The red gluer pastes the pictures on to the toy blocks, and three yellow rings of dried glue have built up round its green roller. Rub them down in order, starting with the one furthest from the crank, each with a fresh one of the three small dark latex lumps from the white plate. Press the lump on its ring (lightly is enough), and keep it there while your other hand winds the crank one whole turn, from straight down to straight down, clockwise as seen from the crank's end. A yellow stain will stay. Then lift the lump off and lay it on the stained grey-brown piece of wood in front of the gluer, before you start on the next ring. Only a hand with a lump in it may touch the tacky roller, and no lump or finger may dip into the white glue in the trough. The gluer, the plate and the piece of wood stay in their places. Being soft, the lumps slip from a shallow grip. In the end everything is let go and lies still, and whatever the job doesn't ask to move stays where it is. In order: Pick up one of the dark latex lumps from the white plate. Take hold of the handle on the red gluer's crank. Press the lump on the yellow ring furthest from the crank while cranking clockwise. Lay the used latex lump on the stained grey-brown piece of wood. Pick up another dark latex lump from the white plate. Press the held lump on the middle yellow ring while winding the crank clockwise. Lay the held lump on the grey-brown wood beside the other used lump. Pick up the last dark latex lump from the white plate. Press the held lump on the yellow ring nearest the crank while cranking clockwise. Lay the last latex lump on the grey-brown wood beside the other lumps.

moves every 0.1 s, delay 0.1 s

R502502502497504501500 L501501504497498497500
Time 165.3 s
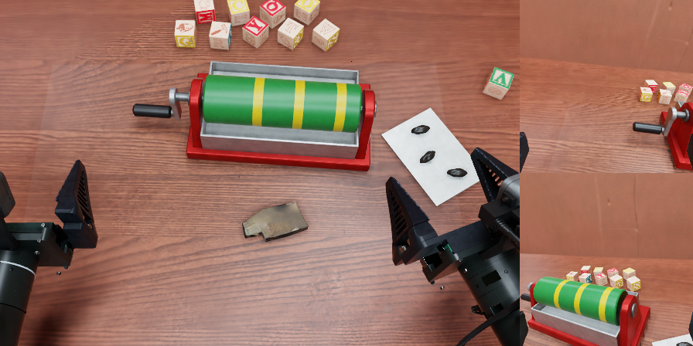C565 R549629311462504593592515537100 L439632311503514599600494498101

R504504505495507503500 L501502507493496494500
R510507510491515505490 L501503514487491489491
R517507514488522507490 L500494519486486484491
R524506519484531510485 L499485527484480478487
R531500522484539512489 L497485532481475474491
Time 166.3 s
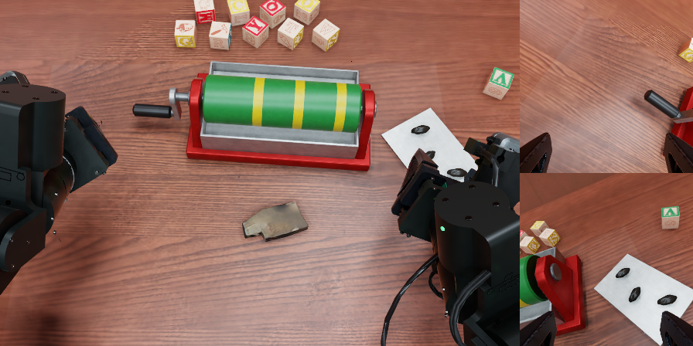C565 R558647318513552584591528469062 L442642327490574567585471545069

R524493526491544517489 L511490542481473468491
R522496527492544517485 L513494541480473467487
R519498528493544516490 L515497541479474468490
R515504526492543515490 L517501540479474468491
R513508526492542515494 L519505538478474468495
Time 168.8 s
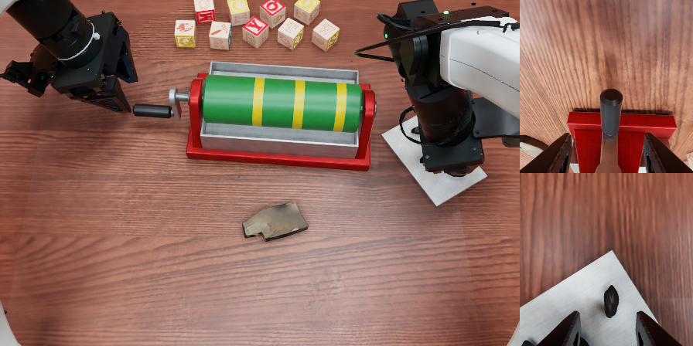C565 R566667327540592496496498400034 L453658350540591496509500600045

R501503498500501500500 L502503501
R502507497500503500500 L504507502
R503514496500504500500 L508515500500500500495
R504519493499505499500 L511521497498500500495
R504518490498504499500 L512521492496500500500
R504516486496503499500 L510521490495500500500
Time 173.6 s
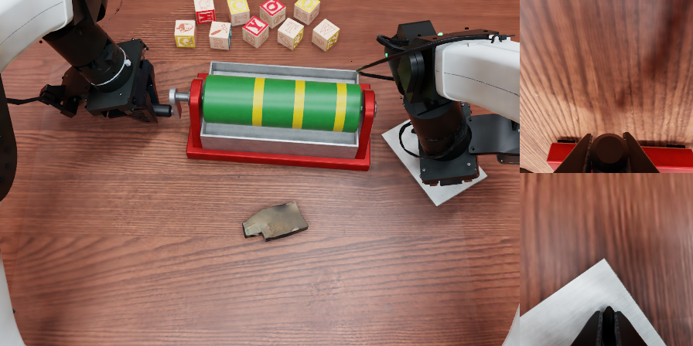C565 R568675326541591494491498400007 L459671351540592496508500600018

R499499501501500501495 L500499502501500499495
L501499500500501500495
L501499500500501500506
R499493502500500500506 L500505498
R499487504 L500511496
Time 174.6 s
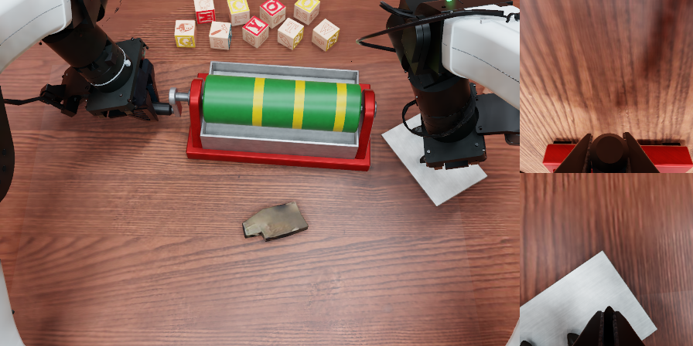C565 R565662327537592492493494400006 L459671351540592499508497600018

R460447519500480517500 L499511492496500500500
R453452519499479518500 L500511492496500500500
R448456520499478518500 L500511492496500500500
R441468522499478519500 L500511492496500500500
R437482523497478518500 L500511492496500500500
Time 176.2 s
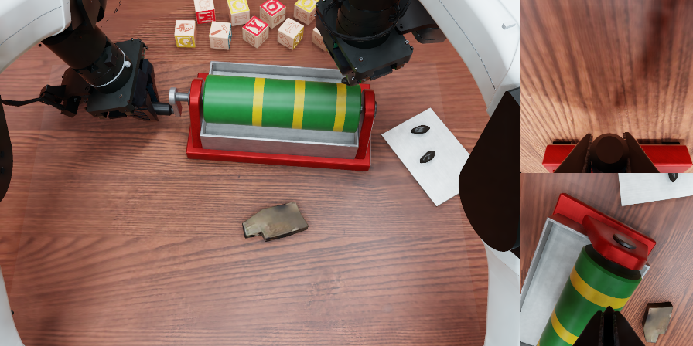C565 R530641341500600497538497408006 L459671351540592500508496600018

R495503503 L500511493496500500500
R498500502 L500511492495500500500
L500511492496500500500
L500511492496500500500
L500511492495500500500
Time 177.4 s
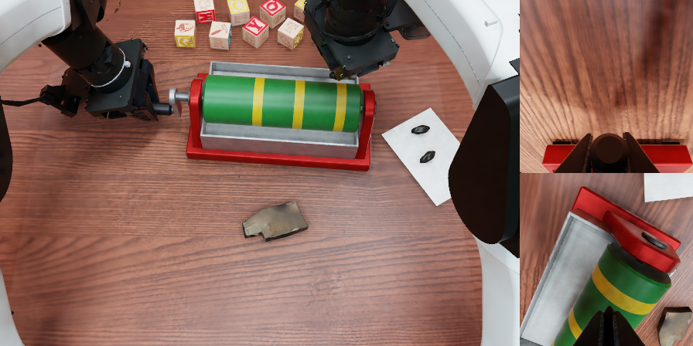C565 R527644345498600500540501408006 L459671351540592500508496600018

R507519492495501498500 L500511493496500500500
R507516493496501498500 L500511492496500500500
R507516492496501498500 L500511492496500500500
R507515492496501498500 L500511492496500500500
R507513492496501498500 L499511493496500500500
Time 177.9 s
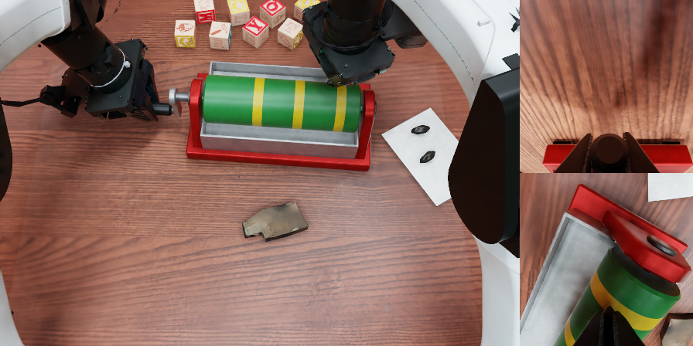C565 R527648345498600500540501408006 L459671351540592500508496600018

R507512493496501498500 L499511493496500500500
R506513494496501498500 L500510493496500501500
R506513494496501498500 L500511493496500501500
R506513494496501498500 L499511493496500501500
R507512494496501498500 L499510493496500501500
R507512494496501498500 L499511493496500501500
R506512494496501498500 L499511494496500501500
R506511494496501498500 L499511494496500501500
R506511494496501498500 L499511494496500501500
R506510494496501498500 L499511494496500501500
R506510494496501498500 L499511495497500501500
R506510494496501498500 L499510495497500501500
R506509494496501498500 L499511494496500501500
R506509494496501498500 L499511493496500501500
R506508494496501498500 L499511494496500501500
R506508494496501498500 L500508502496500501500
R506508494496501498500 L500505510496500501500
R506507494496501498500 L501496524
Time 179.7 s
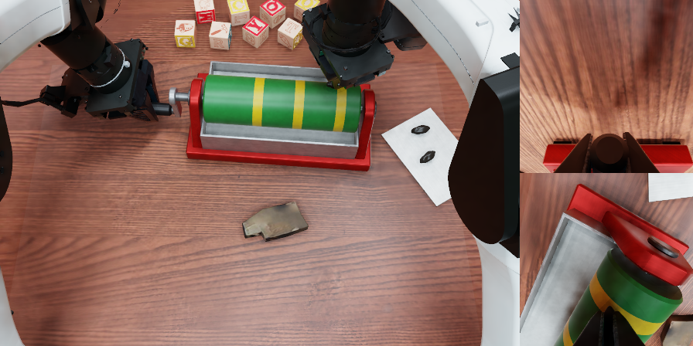C565 R527649345498600500540501408006 L459671351540591499508498600018

R506507494496501498500 L502487538
R505506495496501498500 L503476546504500500500
R505505497498500498500 L503465551508500500500
R505505499 L502456542509500500500
R505505499 L502451534509500500500
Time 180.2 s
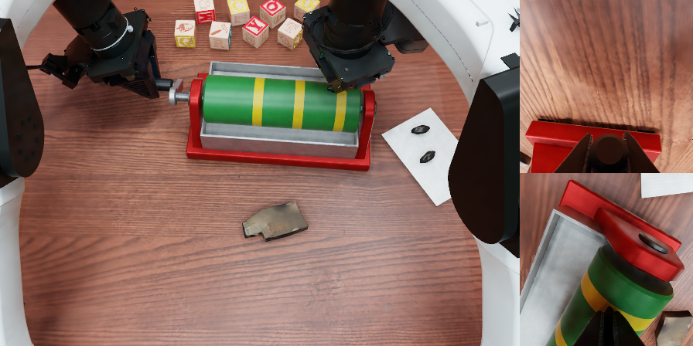C565 R527649344497600497540499408006 L460665359540591489508508599018

R505505500 L501451524510500500500
R505505499 L501451518511500500500
R504505499 L500455507513500500500
R504505499 L500457497515500499500
R504505499 L499462483515500499500
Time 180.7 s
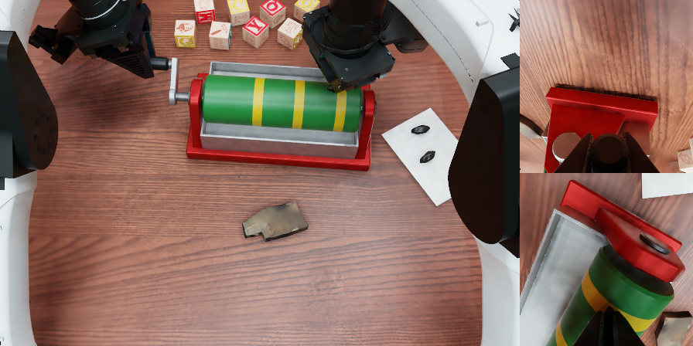C565 R527649344497600498541499409006 L460656359539591486508512599018

R504504498 L498464469511500499500
R504502499 L498468469507500500500
R504502500 L498485466
R504501500 L498498466
R504501500 L498501469
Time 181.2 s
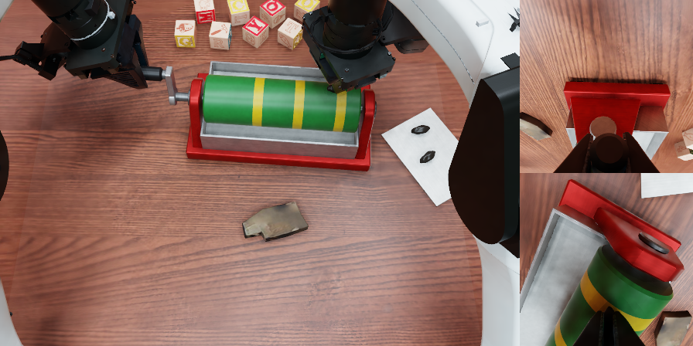C565 R527649344497600497541498409006 L459650350540592498509498600018

R504501500 L498512469
R503500502 L498521467
R503498503 L498520471496500500500
R503498504 L498528475494500500500
R503499507 L499533479495500500500
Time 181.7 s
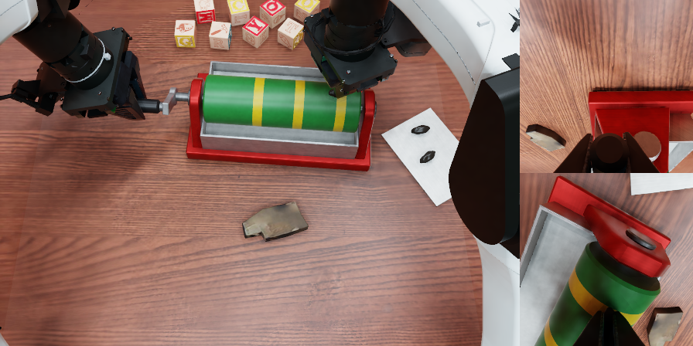C565 R527648342498600494541495409006 L459655341540592501509495599018

R502499510503501498500 L500536487496500500500
R502499510504501498500 L500537492496500500500
R502499510504501498500 L500536502494500500500
R502499510504501498500 L501539507493500500500
R502499510504501498500 L501532507493500500500
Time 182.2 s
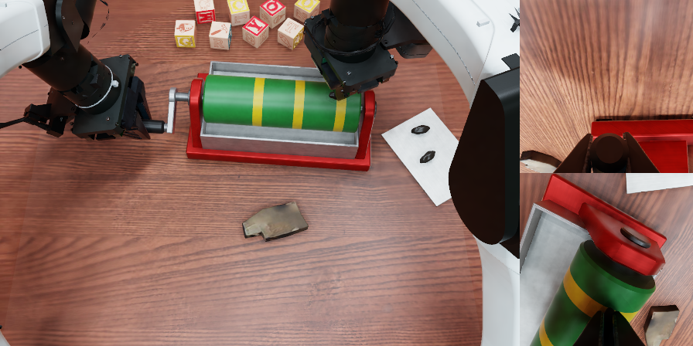C565 R527648341498600493541494409006 L459666341540591503509493599018

R502499511504501498500 L501522509494500501500
R502499511504501498500 L500517511494500501500
R502499511504501498500 L500516513495500501500
R502499511504501498500 L500514514496500501500
R502499511504501498500 L500512512
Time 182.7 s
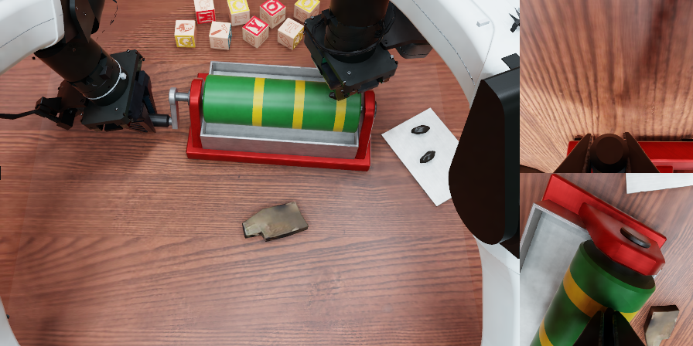C565 R527648341498600493541494409006 L459670346541591499508497600018

R502499511504501498500 L500510512
R502499511504501498500 L500509513
R502499511504501498500 L500508514
R502499511504501498500 L501507515
R502499511504501498500 L501506516
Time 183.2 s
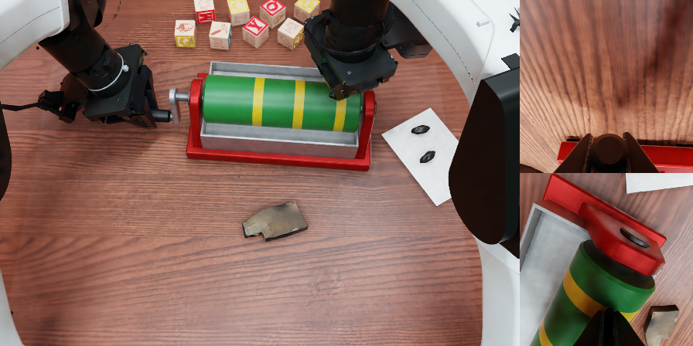C565 R527648341498600493541494409006 L459671349541591496508501600018

R502499511504501498500 L500506513
R502499511504501498500 L500506512
R502499511504501498500 L500505511
R502499511504501498500 L500506510
R502499510504501498500 L500505510
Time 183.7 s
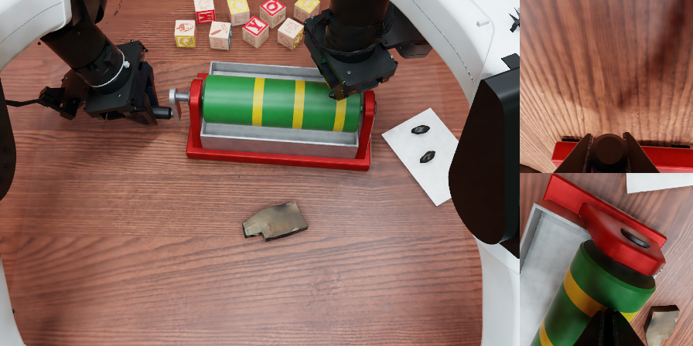C565 R527648341498600493541494409006 L459671350541591495508502600018

R502499510504501498500 L500505510
R502499510504501498500 L500505510
R502499510503501498500 L500506510
R502499510503501498500 L500504515
R502499510504501498500 L501502520
R502499510504501499500 L501500520
R502499510504501499500 L501500519
R502499510504501498500 L500500515503500501500
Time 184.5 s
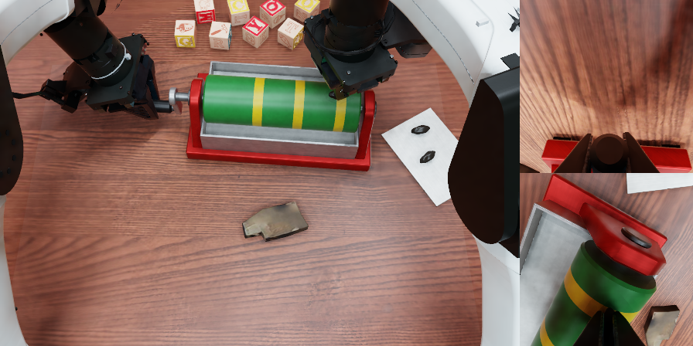C565 R527648341498600493541494409006 L460671352540591494508503600018

R502499510504501498500 L500501513504500501500
R501492509504501498500 L500503508504500501500
R500485508504501498500 L500504505504500501500
R493479499504499497500 L499508495503500501500
R487474490506498497500 L498513482
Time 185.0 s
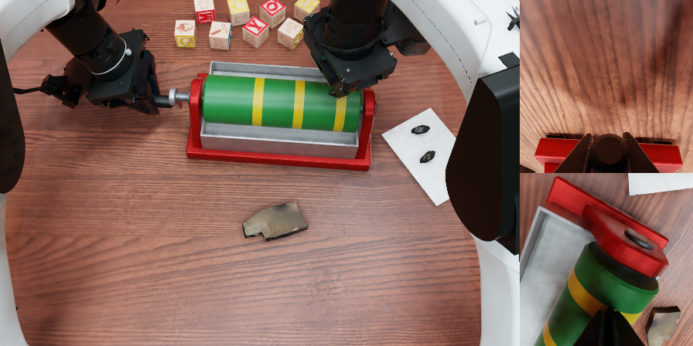C565 R527648342499600493541494409006 L460670354541591496508500600018

R476482475508494495500 L498513481
R468490463510492494500 L499513483497500501500
R467495453510491493500 L499511489497500501500
R469498453511492492500 L499511489496500501500
R472498456512492492500 L499511489495500501500
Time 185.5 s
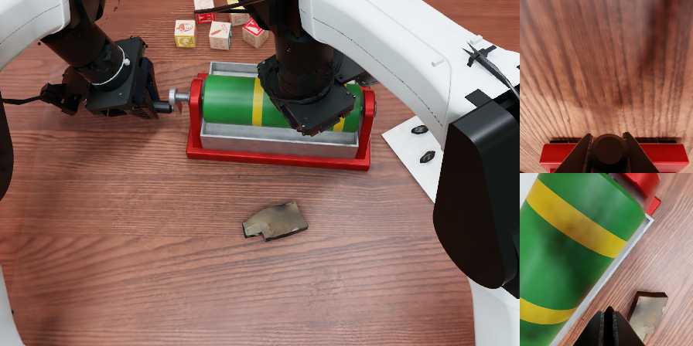C565 R516651329509600497553493415006 L460671352541591500508496600018

R473498458513493492500 L499511489495500501500
R475504462513493493500 L499511489496500501500
R477510465513493493500 L499511489495500501500
R485515477511497496500 L499511489495500501500
R492518488509500499500 L499511489495500501500
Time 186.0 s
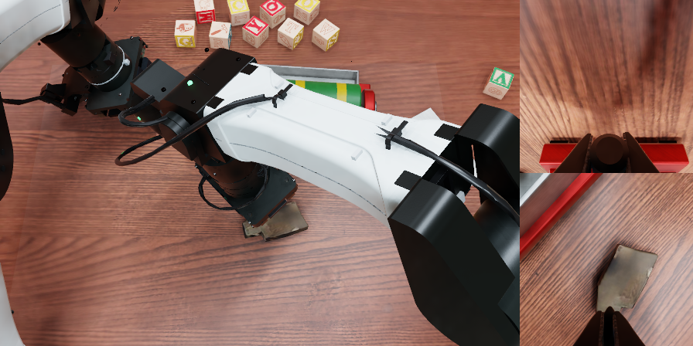C565 R504661310520598509566493425006 L460671352541591500508496600018

R499515498506503500500 L499511490496500501500
R503511501504503499500 L499511489495500501500
R501505502503502499500 L499511489495500501500
R501500501503502499500 L499511489495500501500
R500496501503502500500 L499511489495500501500
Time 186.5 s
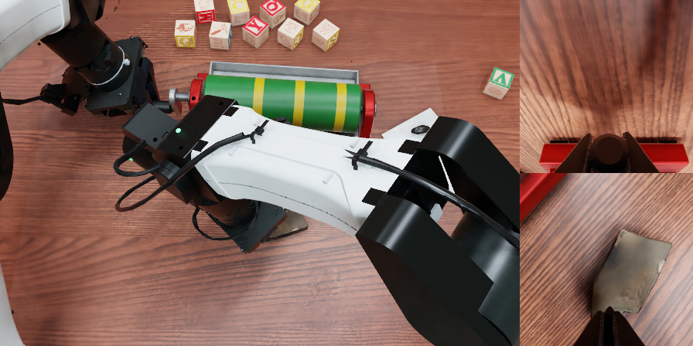C565 R502668308521597512566496425006 L460671352541591500508496600018

R500495501503502500500 L499511489495500501500
R500495501 L499511490496500501500
R500495501 L499511489495500501500
R499495501 L499511489495500501500
R499495500 L499511489495500501500
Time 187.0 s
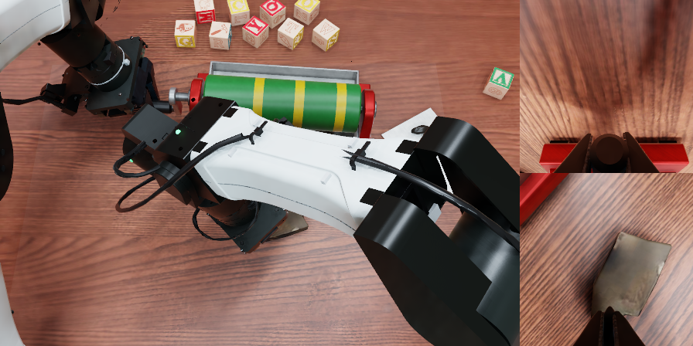C565 R503668309522597513564496424006 L460671352541591500508496600018

R499495500 L499511489495500501500
R499496500 L499511489495500501500
R499496501 L499511489496500501500
R499496501 L499511490496500501500
R499496501 L499511489495500501500
R499496501 L499511489495500501500
R499496501 L499511489495500501500
R499496501 L499511489495500501500
R499497501 L499511489495500501500
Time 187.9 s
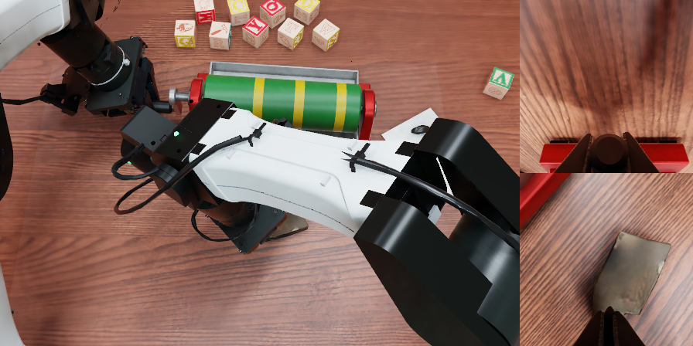C565 R502668309522597515564497423006 L460671352541591501508496600018

L499511489495500501500
L499511490495500501500
L499511490495500501500
R500505499 L499511487496500501500
R501510497 L499511484496500501500
R503515496 L499511484495500501500
R504517495 L499511486495500501500
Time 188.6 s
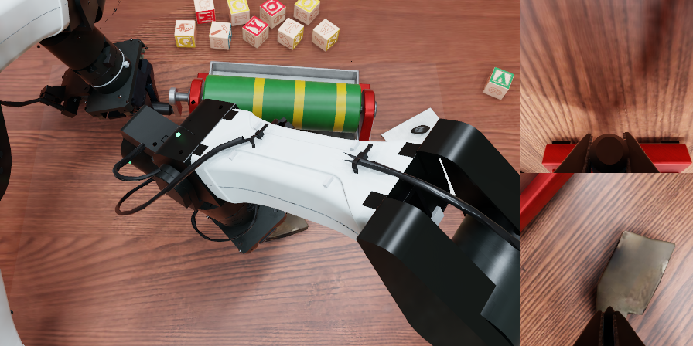C565 R502669309520597515564499423006 L460671351541591501508495600018

R502515496 L499511488495500502500
R501513497 L499510488495500502500
R502511497 L499511488495500501500
R503511496 L499511488495500501500
R503511496498500498500 L499510488495500501500
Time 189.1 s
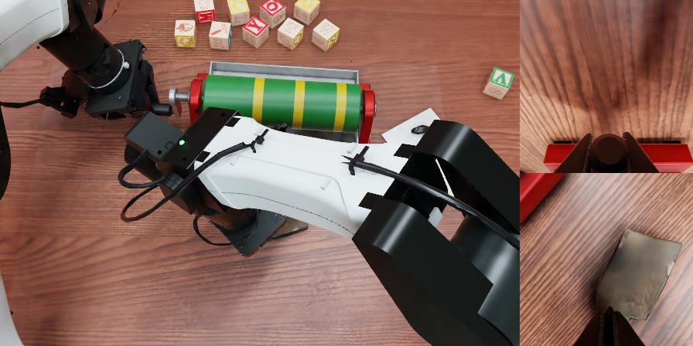C565 R502671309519597516564500423006 L460671351541591501508495600018

R503510496498500498500 L499511488495500502500
R503510496498500498514 L499511488495500502500
R503509496498500498514 L499511488495500501500
R502508497498500498508 L499511488495500501500
R501507498 L499511488495500502500
R501505498 L499510488495500502500
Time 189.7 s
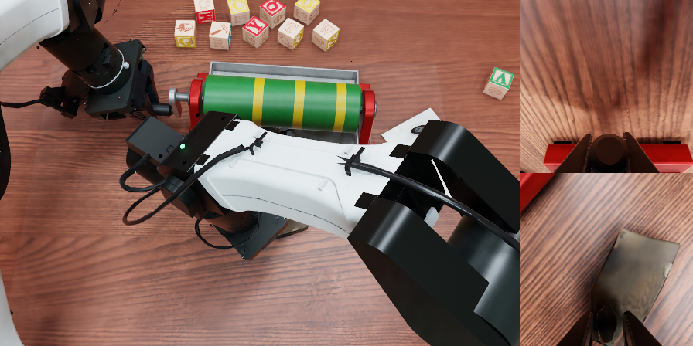C565 R503672308520597515564499423019 L460671351541591501508495600018

R500502499 L499511488495500501500
L499511488495500501500
L499511488495500502500
R500500499500500500515 L499511488495500502500
R499500499500500500515 L499510488495500501500
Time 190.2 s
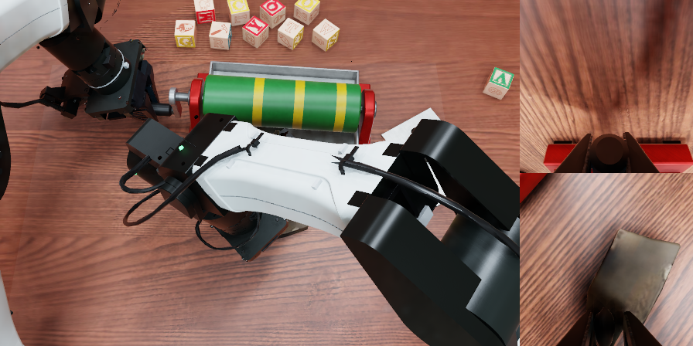C565 R503673308521597515564497423023 L460671351541591501508495600018

R498501501500500501507 L499511488495500501500
R500501500 L499511488495500502500
L499511488495500502500
L499511488495500502500
R498493502 L499511488495500502500
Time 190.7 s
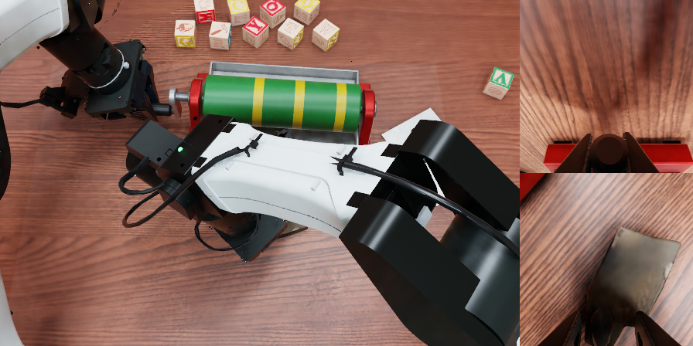C565 R503673308521597515564498424033 L460671351541591501508495600018

R496486504 L499510488495500502500
R498471508 L499511488495500501500
R499457513501500503500 L499511488495500502500
R508445518499501509500 L499511488495500502500
R516435524497502514500 L499511488495500501500
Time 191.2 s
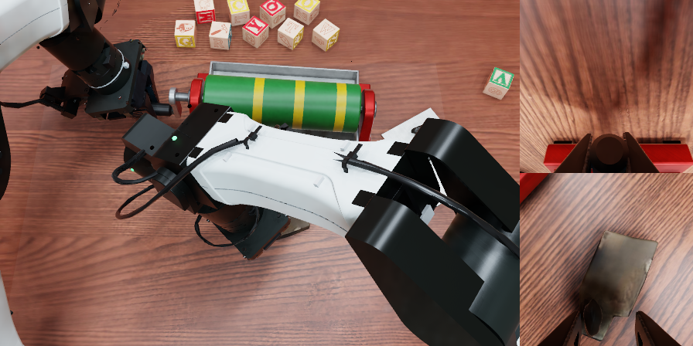C565 R505668307525596510564491424033 L460671351541591501508495600018

R530439530496502518500 L499511488495500502500
R538451532495500520500 L499511488495500502500
R548469529493499519500 L499511488495500501500
R553482525491497517500 L499511488495500501500
R555489521490495516500 L499511488495500502500
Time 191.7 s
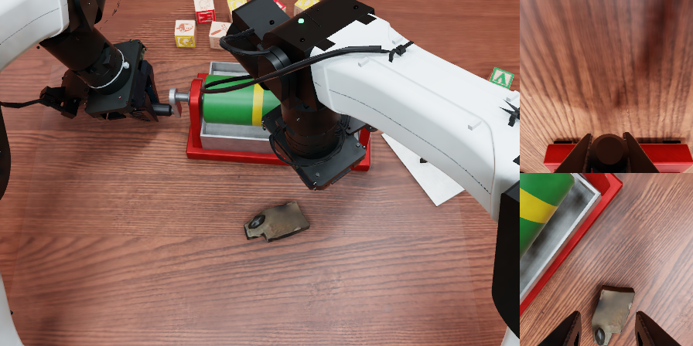C565 R522653319508600501557496418033 L460671351541591501508495600018

R554491519490495517500 L499511488495500502500
R553492521491495517500 L499511488495500501500
R551495525493495518500 L499511488495500502500
R546507529494494518500 L499511488495500502500
R543518529495495518500 L499510488495500502500
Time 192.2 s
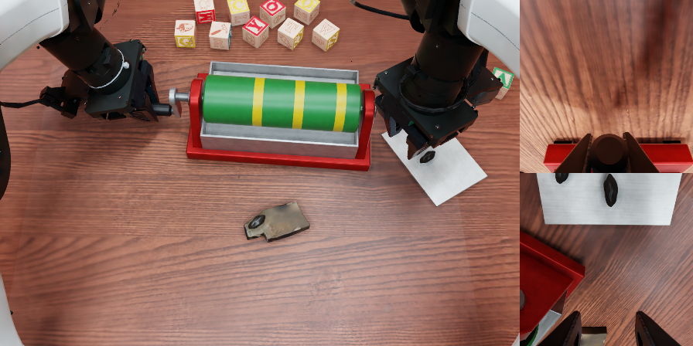C565 R549654327490598484553492416033 L460671351541591501508495600018

R531526523497495515500 L499511488495500501500
R521528519499495512500 L499511488495500502500
R511520515502495508500 L499511488495500502500
R507513515504496506500 L499511488495500502500
R504503512505497504500 L499511488495500501500
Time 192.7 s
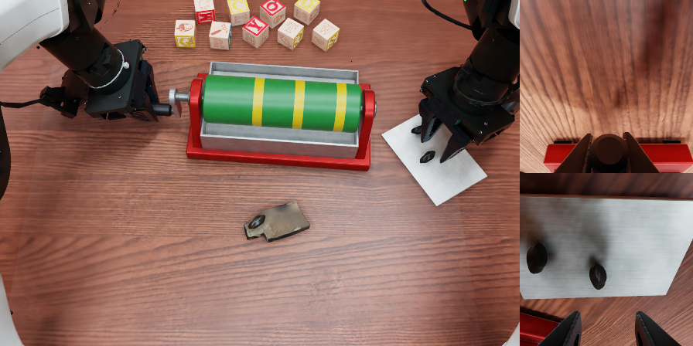C565 R562667332477594474556491418033 L460671351541591501508495600018

R503498510504499503500 L499511488495500502500
R502496508504499503500 L499511488495500502500
R502495507503500502500 L499511488495500502500
R502496507503500502500 L499511488495500502500
R502495507503500502500 L499511488495500502500
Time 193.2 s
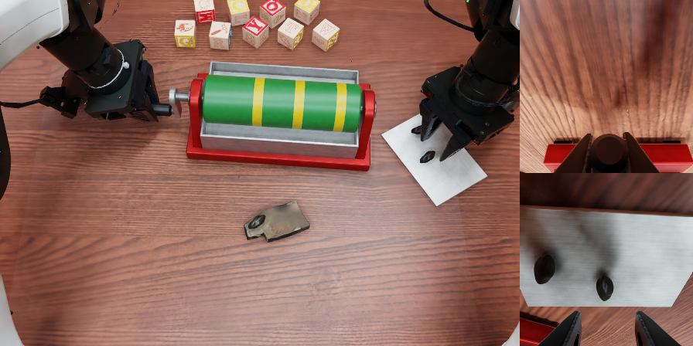C565 R562669334476594476558493418033 L460671351541591501508495600018

R502495506503500502500 L499511488495500502500
R501496506 L499511488495500502500
R500496505 L499511488495500502500
R500497504 L499511488495500502500
R500498503 L499511488495500502500
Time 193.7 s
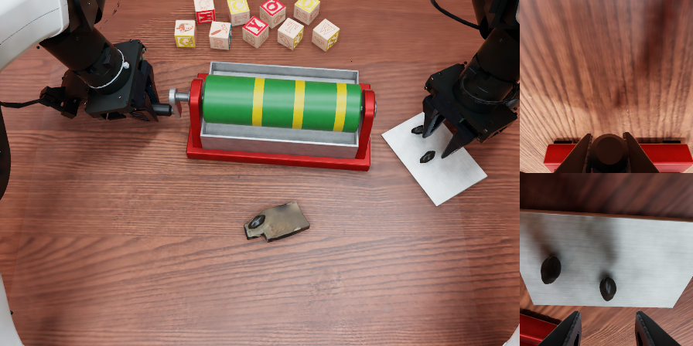C565 R563668335475594477558496418033 L460671351541591501508495600018

R500499502 L499511488495500502500
L499510488495500502500
L499511488495500502500
L499511488495500501500
R500502498 L499511488495500501500
R499506496 L499511488495500502500
R499510493 L499511488495500502500
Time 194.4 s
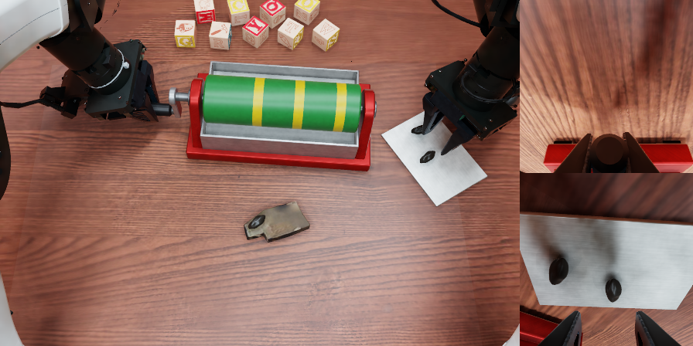C565 R563668336475594479558498418033 L460671351541591501508495600018

R498513489 L499511488495500502500
R497514485496499500500 L499511488495500502500
R497513485496499500500 L499511488495500502500
R497513486495499500500 L499511488495500502500
R497514486495500500500 L499511488495500502500
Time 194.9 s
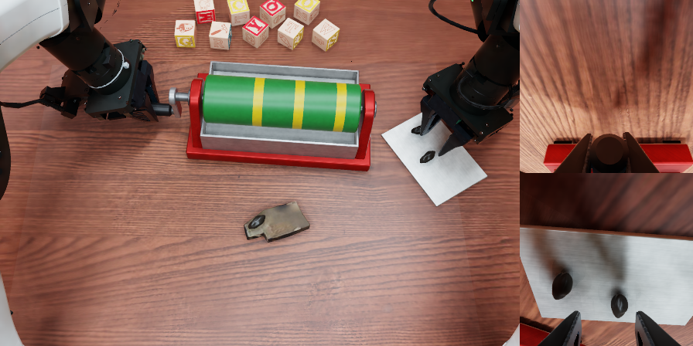C565 R563671337475595482558500418033 L460671351541591501508495600018

R497513487496500500500 L499511488495500502500
R497513486495500500500 L499511488495500502500
R496513488494500500500 L499511488495500502500
R497512488495500500500 L499511488495500502500
R497511488495500500500 L499511488495500502500
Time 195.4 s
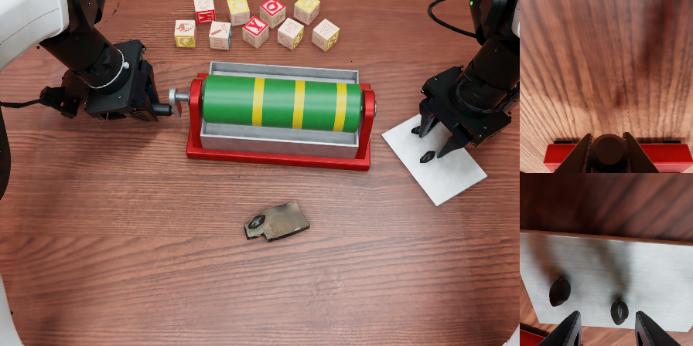C565 R563673337475595482558500418033 L460671351541591501508495600018

R497509488495500500500 L499511488495500502500
R497509487494500500500 L499511488495500502500
R497509487494500500500 L499511488495500502500
R497509488495500500500 L499511488495500502500
R498508489495500500500 L499511488495500502500
R498506492496500500500 L499511488495500502500
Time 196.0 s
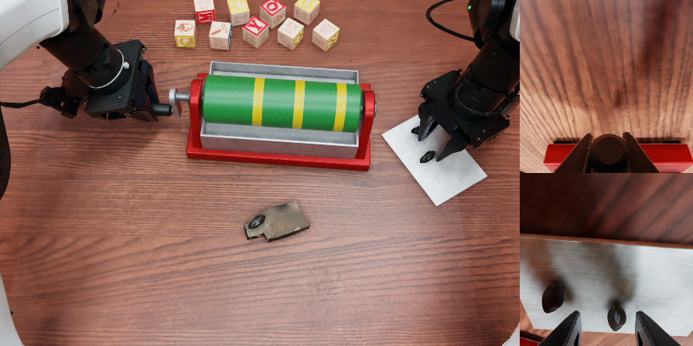C565 R563674336475595481558499418033 L460671351541591501508495600018

R498503496 L499511488495500502500
R498501497 L499511488495500502500
R498500498 L499511488495500502500
R499500498 L499511488495500502500
L499511488495500502500
